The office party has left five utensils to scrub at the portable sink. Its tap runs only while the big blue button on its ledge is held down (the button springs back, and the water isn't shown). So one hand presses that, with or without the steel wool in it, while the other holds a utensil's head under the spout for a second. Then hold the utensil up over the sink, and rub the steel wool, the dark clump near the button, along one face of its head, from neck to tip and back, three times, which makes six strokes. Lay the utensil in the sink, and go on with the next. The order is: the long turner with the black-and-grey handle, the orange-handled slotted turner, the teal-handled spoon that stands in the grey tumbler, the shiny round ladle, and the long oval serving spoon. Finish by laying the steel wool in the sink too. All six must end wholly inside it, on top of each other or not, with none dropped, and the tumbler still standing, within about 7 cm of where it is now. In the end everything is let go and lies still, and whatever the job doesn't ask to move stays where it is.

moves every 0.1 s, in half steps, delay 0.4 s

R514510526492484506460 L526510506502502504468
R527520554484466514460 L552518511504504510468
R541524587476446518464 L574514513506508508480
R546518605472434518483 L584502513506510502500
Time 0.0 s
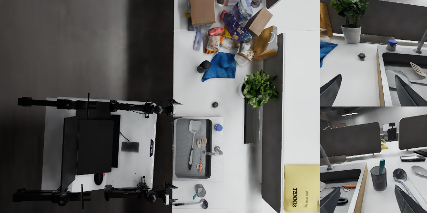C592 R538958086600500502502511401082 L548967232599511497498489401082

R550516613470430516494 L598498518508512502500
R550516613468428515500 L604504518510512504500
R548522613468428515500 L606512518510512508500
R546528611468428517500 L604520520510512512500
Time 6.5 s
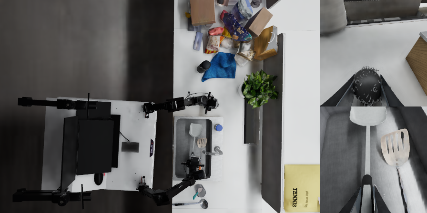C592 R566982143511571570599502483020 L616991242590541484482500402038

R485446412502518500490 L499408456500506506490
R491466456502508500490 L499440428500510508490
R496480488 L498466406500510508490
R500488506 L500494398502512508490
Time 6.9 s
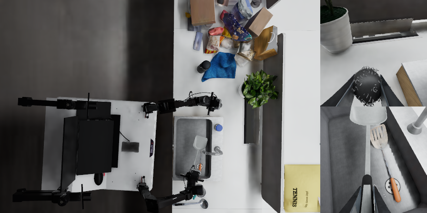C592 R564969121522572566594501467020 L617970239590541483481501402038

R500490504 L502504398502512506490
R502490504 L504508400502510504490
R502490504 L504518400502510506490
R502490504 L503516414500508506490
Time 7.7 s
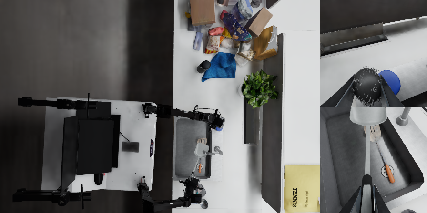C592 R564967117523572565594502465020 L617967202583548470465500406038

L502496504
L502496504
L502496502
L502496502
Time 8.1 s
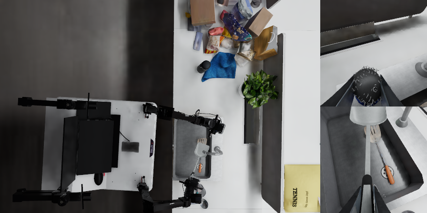C592 R564966118523572566594502465020 L618967199582548469464500407038

L502496502
L502496502
L502496502
L502498502
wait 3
L496520500
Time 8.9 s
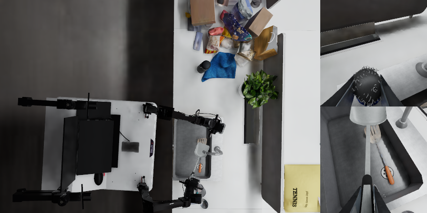C592 R564966118523571566594501465020 L618967199582548469465500406038

L490542500
L488558502
L488558504
L488562504
L482578506502500508490
L482570506504500510490
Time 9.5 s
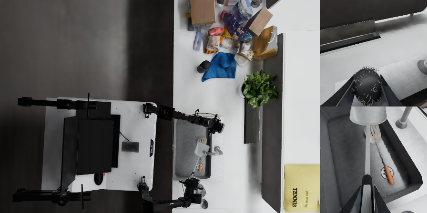C592 R564966118523571566594501465020 L617972199583547469465500406038

L480566506504500514490
L478566506504500518490
L478566506506500520490
L478566508506498522490
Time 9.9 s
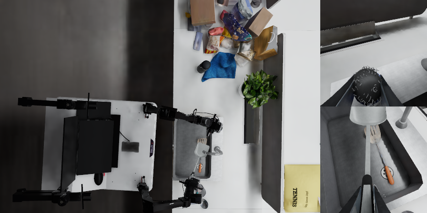C592 R564966118523571566594501465020 L617975199586540468465501406038

L478566508506498522490
L478566506506500522490
L478566506506500522490
L476566506506500522490
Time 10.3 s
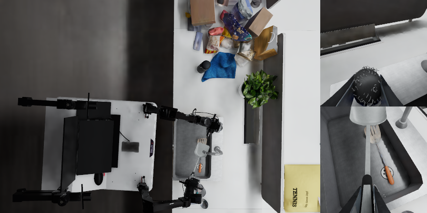C592 R564966118523571566594501465020 L617975199587538468465501406038

L478566508506500522490
L478566508506500522490
L478566508508500522490
L478566508508498522490
L476566506508500522490
L484536504508500522490
L490504502508500522490
R494502520500494500490 L480464502508502520490
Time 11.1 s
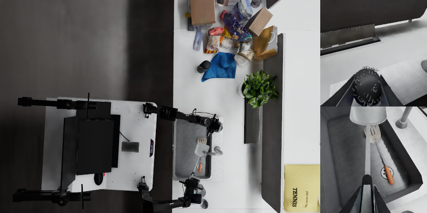C592 R564966118523571566594501465020 L617975199586539467464501407038

R487506540500490500490 L470426502506506516490
R479510564500484500490 L432446497512532516490
R477512574500484500490 L402460488514556514490
R477512578500484500490 L384486484518572514490
R479514576498484500490 L378500480520576516490
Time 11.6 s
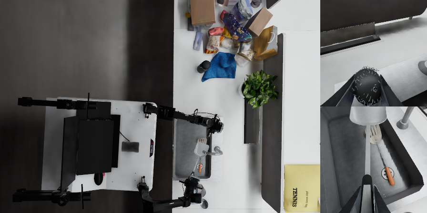C592 R562966123520571568595501470020 L614966200581548467462501408038

R483516564496486500490 L376500480518576516490
R485518552496490502490 L376494482518576514490
R496512526 L374492482516578512490
R502506508 L372492484516578514490
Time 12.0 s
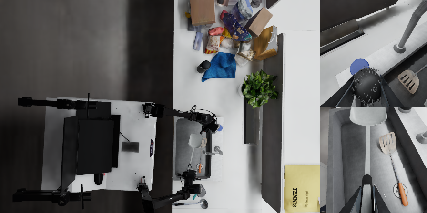C592 R557967136513570571598501481020 L598961199562557446433503426038

R506506498 L386494484512568514490
R506506496 L400498486510558514490
R506506498 L436502491504536510490
R506506496 L466500491498518506490
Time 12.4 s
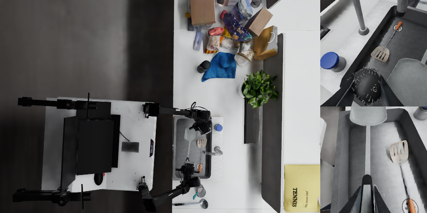C592 R554969143508570571599502487020 L578958196529568432407504464038

R506506496 L486498492496506504490
R506506496 L492498494496504504490
R506506498 L492498494496504504490
R506506498 L490500494496504504490
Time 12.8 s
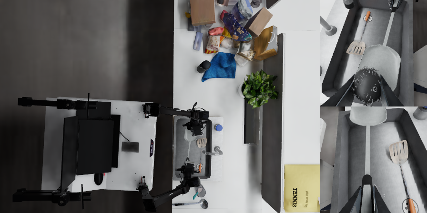C592 R554969143508570571599502487020 L566958196509573432401501487038

R504504498 L490500494494502504490
R504502498 L490500494494502504490
R504502498 L490498492496502504490
R504502498 L492496492496502504490
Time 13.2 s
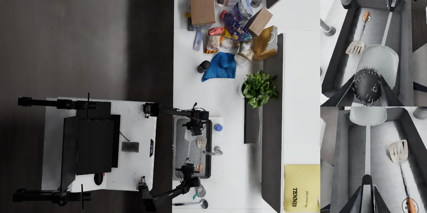C592 R555969143508570571599502486020 L567958196509573432401501488038

R504502498 L492498494496502504490
R504502498 L492498494496502504490
L492498494496502504490
L490498494496502504490
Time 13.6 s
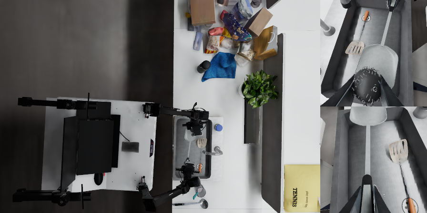C592 R555969143508571570599502486020 L567958196509573432401501488038

L490498494496502504490
L492498494496502504490
L485512464496512512490
L477522434498522518490
L471532418498528524490
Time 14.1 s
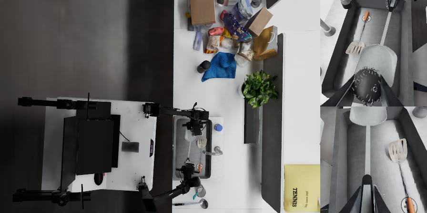C592 R555969143509571570599502486020 L567958196509573432401501488038

L471532420500528524490
L475532440498520518490
L479532460498514514490
L486530478496506508490
L490530486496504506490
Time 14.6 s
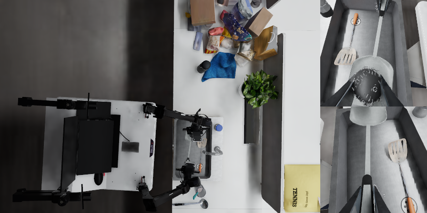C592 R555969143509571570599502486020 L564964181490574433401490504038

L492518494496500504490
R498496504 L492510500498500506490
R498494506 L493506532500490508490
R498494506 L497506560502482510490
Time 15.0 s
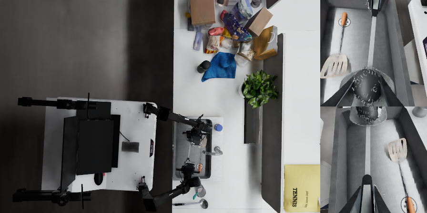C592 R555970142509572569599502485020 L563969178486573433401488508038

R498494506 L501508580504476510490
R498494506 L501510582504474510490
R498494506 L497510570504478508490
R498494506 L497510558502482508490
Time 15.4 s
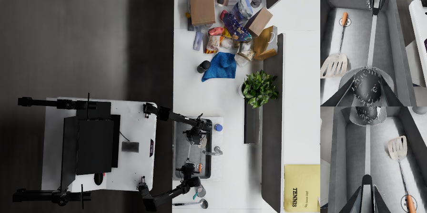C592 R555970142509573568599502485020 L564970182488572432401486502038

R500492506 L494508530502492506490
R498494506 L490506508502498506490
R498494506 L484504476500508506490
R498494506 L481504452500516504490
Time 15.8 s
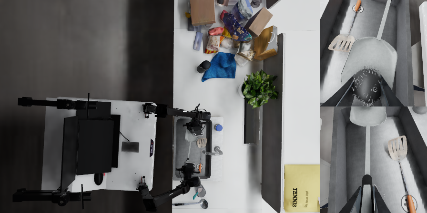C592 R555970142509573568599502485020 L565971196497573431402484487038

R498494506 L479504430498524504490
R498494504 L479504422498526504490
R498494504 L479504426498524502490
R498496504 L479504430498522502490
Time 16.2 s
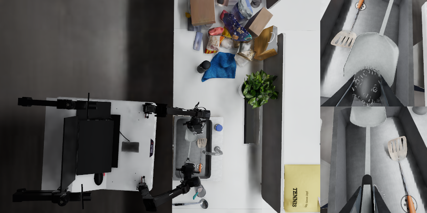C592 R555970142509572569599502485020 L565971194495573432402485490038

R498496504 L485504454500516504490
R498494504 L488506474500510504490
R498494504 L490508510502498508490
R498496504 L493510532502490510490
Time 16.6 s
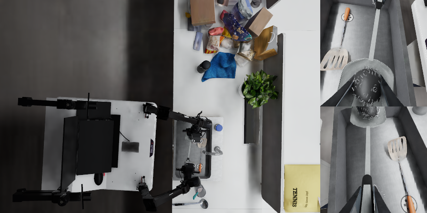C592 R555970142509572569599502485020 L563971178485572432401487507038

R498496504 L497512560504482510490
R498494504 L501512576506478510490
R498494504 L503512582506476510490
R500494504 L499512580504476510490
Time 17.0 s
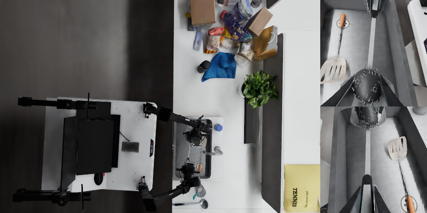C592 R555970142509572569599502485020 L563971178485572432401486507038

R500494504 L495512562504482508490
R498494504 L493510544504486508490
R498494504 L490508510502498506490
R498494504 L486506488500504506490
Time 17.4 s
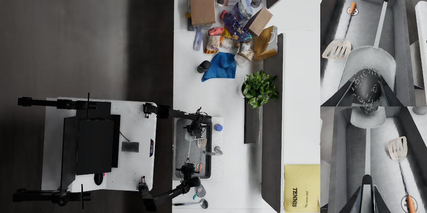C592 R555970142509572569599502485020 L565972194494573431402482489038

R500494504 L485502460500514504490
R500494504 L481502436498522502490
R500496504 L479500422498526502490
R500496504 L479500420498526502490
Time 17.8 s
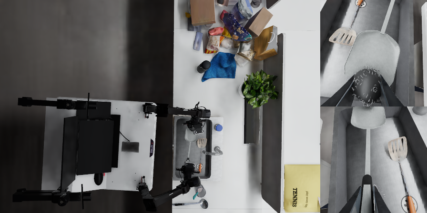C592 R555970142509572569599502485020 L565973197496573432403481486038

R500496504 L479500432498522502490
R500496504 L479502444498518502490
R500496504 L486504472500510504490
R500496504 L490506494500502506490
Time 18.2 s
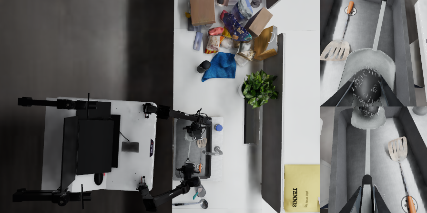C592 R555970142509572569599502485020 L564972181486573433401484503038

R500496502 L494510524502494510490
R500496502 L497514548504486510490
R500496502 L501516572506478512490
L501516582506476512490
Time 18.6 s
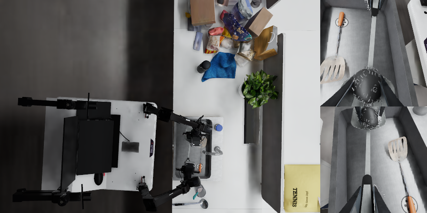C592 R555970142509572569599502485020 L563972176483572433401486509038

L501516580506476510490
L497516572506478510490
L493512546504486508490
L494510528502492508490
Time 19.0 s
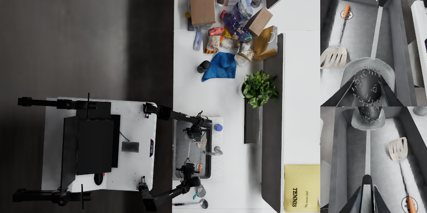C592 R555970142509572569599502485020 L565974189490572431402481495038

L488506494502504506490
L484504470500512504490
L481502444500518502490
L479498428498524502490
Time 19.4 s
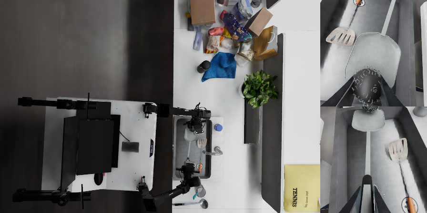C592 R555970143509571570599502486020 L566975197494573432403479486038

L477498420498526500490
L477498420498526500490
L481500444498518502490
L485504468500510504490
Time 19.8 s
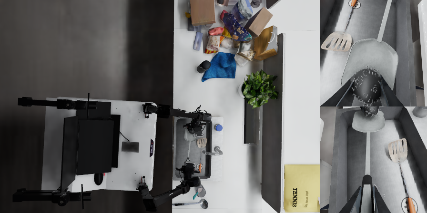C592 R555970143509571570599502486020 L565974188489573433402481496038

L488506490500504506490
L490506498500502506490
L490506500
L490506500500502506490
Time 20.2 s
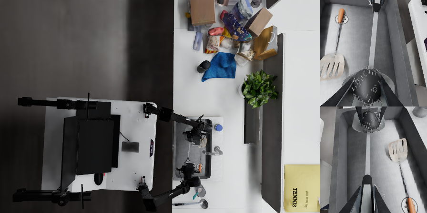C592 R555970143509571570599502486020 L563973177483572433402484508038

L490504498500502506490
L490504498500502506490
L490504500
L488504500
L488504500
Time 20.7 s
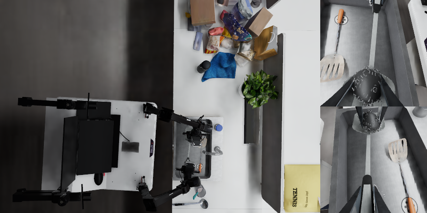C592 R555970143509571570599502486020 L563973177482572433402484509038

L490504500
L488504500
L488504500
L488504500
L492482508
L494460518
R502528506504492498490 L523456554494486500490
R506556510508484498490 L553464587488472494490
R510588516516476500490 L576478609480462488490
R512604518518472500490 L584488609476460484490
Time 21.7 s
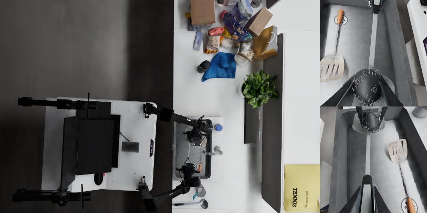C592 R555969143509570571599502486020 L563970178481573434402483509038

R510602518518476498490 L588496609474458484490
R506598514514480498490 L592496610474458482490
R502582508510486498490 L592498610474458482490
R498570502504492500490 L594498612474458484490
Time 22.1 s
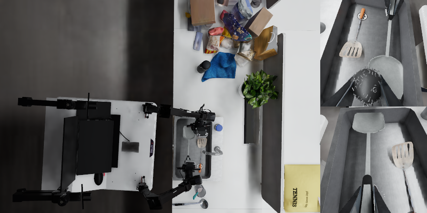C592 R557982146500563578600502499020 L576967198502568427401489487038

R496548500 L588512605474460484490
R496538498 L586526599474462484490
R494524498 L567554575478470486490
R492516496 L551578555484478490490
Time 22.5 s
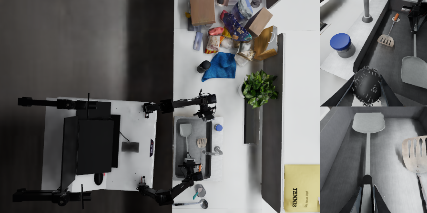C592 R558997148493557582600500509020 L594968221532557424408498460038

R492510496 L535592535488486492490
R492510496 L530596528490490492490
R492510496 L520584520490492492490
R490510496 L514572514492496494490
